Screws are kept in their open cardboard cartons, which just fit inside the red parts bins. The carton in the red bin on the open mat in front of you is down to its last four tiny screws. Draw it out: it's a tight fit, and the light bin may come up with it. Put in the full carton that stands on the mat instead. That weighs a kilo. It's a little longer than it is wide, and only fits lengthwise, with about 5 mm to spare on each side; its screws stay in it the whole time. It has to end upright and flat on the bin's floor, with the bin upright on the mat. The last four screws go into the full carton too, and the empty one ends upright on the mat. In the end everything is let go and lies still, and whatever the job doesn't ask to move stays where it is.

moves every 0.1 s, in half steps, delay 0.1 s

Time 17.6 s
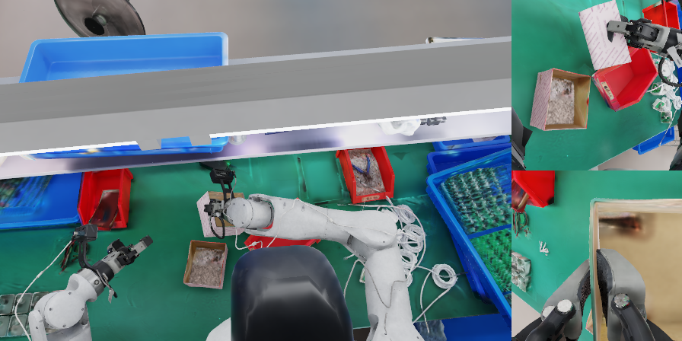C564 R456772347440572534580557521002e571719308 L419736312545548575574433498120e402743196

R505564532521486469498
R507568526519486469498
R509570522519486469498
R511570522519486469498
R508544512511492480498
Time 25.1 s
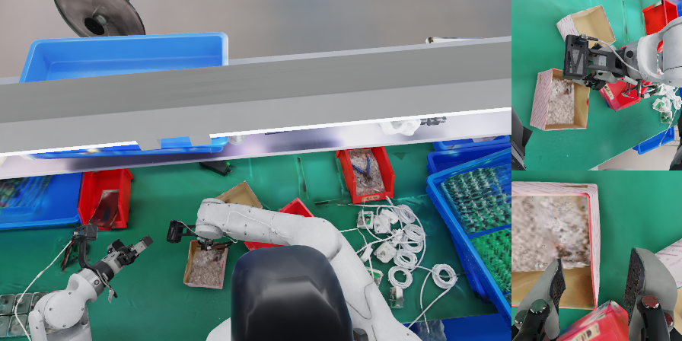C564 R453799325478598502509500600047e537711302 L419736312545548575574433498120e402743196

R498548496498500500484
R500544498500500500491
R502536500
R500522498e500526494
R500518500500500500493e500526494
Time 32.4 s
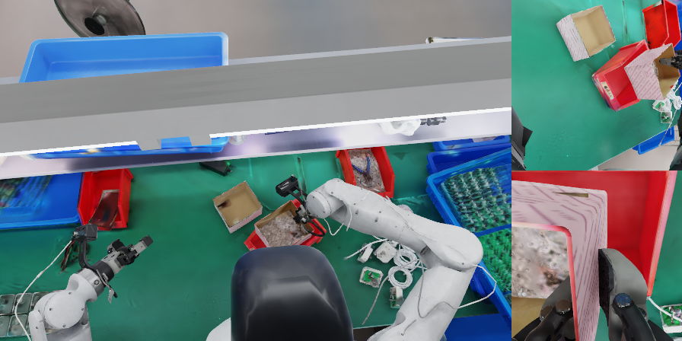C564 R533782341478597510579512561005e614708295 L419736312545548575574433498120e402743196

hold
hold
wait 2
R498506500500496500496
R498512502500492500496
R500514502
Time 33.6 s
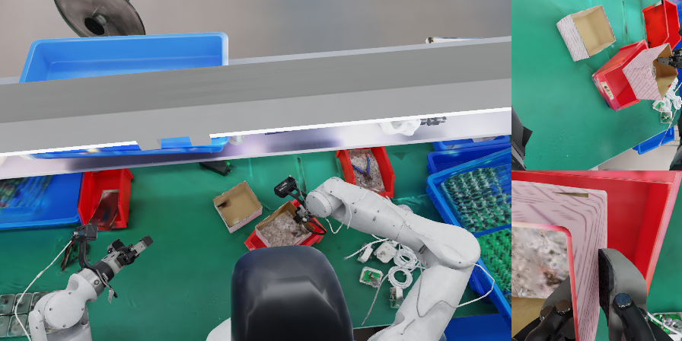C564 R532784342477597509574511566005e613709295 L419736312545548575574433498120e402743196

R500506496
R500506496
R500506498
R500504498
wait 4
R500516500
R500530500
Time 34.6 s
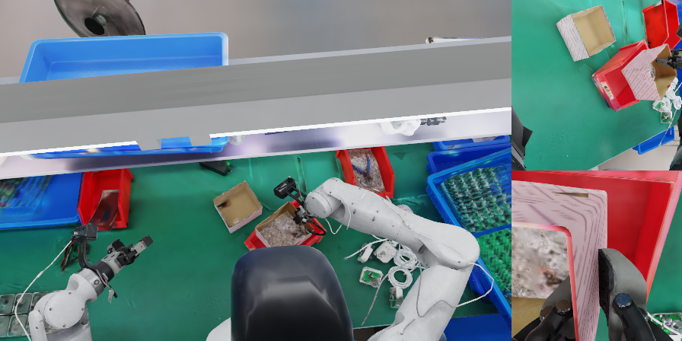C564 R532785342477597509574511567005e613710295 L419736312545548575574433498120e402743196

R502554496
R500566496
R498574492
R496568494
R498548494
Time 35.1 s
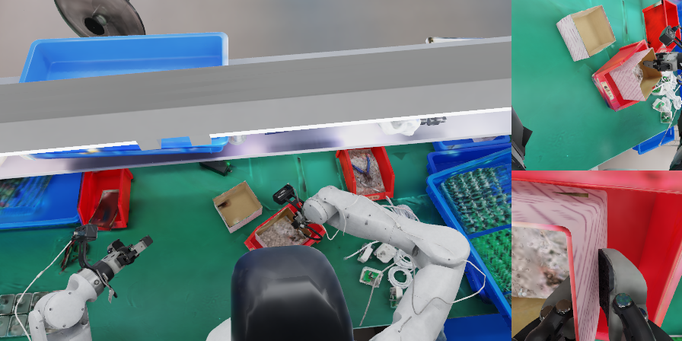C564 R532798341477597510574511567005e611714296 L419736312545548575574433498120e402743196

R498538494e494528498
R496534496e494528496
R494530496
R494524498
R496518500
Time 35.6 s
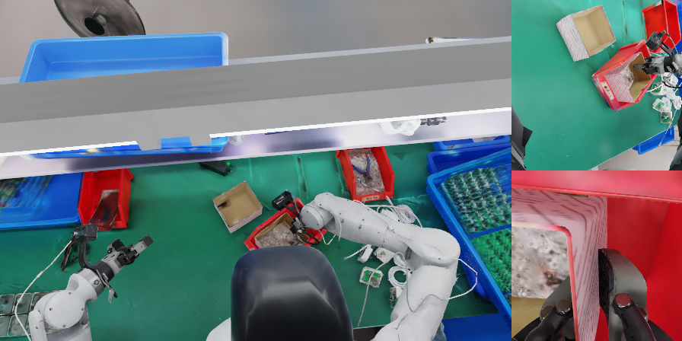C564 R531809340477597509574511567005e609721296 L419736312545548575574433498120e402743196

R498510498
R498510498
R498512500
R500514498
R500514498
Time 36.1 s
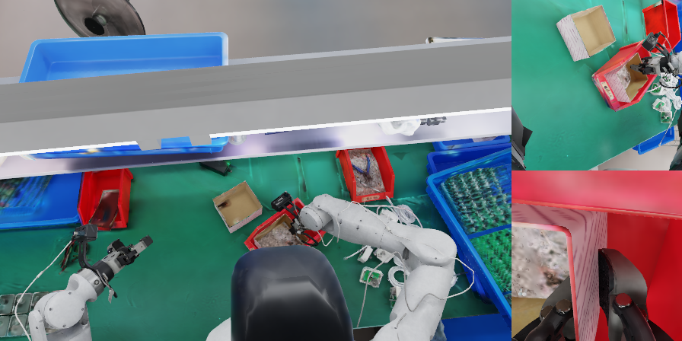C564 R531812340477597509574511566005e608722296 L419736312545548575574433498120e402743196

R500514498
R498508500
R500504498
R500504496
R500504496
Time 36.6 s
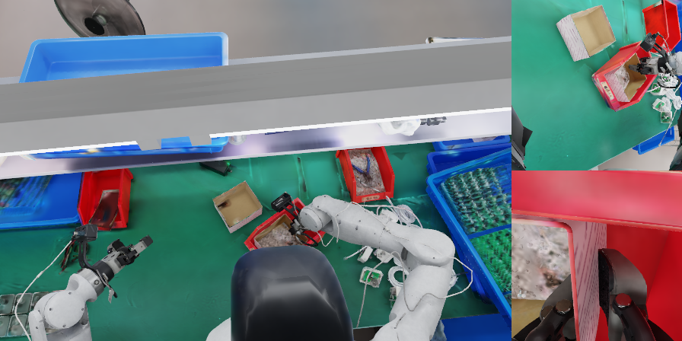C564 R531814340477597509574511566005e608723296 L419736312545548575574433498120e402743196

R500504496
R500504496
R500502498
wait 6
R500502498498500500514
R500502498498500500513
R502502498500500500509
R506500502
R506500502
R504500502
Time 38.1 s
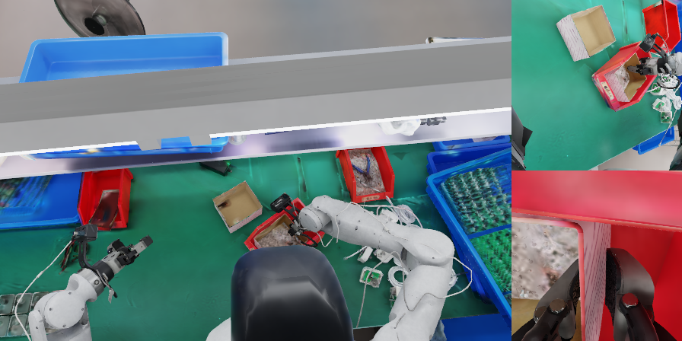C564 R530814340476597509573512567016e608723296 L419736312545548575574433498120e402743196

R504500502
R504470502506500498500
R502438504512500496500
R496408504510500498519
R494392504506500500519
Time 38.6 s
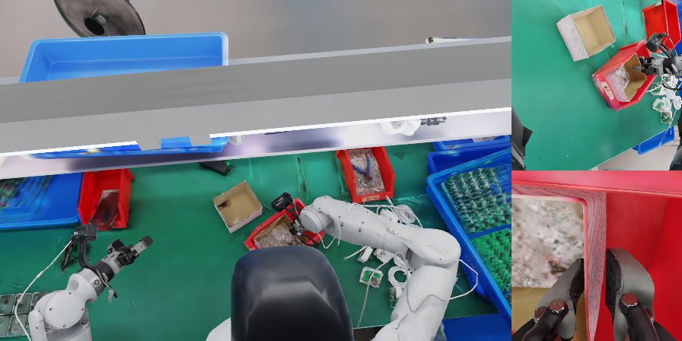C564 R531809340478597512574508567016e610721295 L419736312545548575574433498120e402743196

R476390501516506509540
R456396495523510517540e525492483
R443406482525510521540e521506483
R439414480527512521540
R462450485518504513540
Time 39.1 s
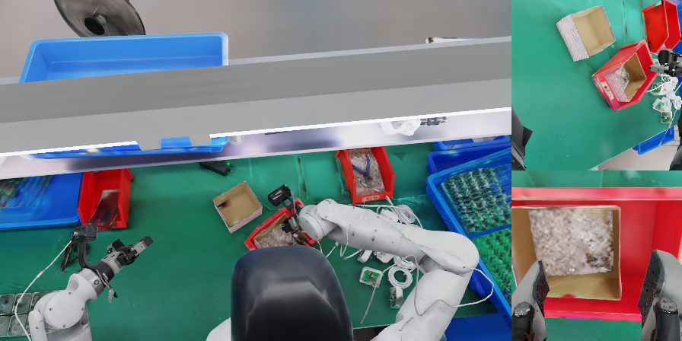C564 R524783339472592528579505562076e615715293 L419736312545548575574433498120e402743196

R486484492504498504529
R500498500500500500514
hold
hold
hold
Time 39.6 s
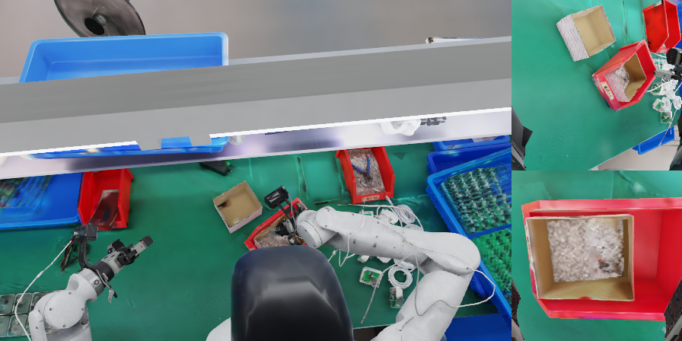C564 R520778337468588535580504560119e616715292 L419736312545548575574433498120e402743196

hold
hold
hold
hold
hold
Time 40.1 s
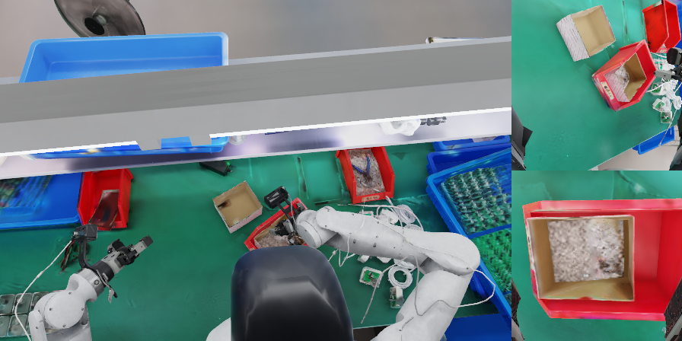C564 R520777337468588536579504561119e615715292 L419736312545548575574433498120e402743196

hold
hold
hold
hold
hold
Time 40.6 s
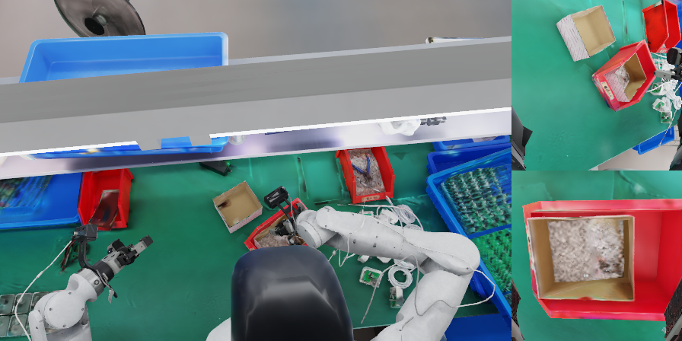C564 R520777337468588536579504561119e615715292 L419736312545548575574433498120e402743196

done
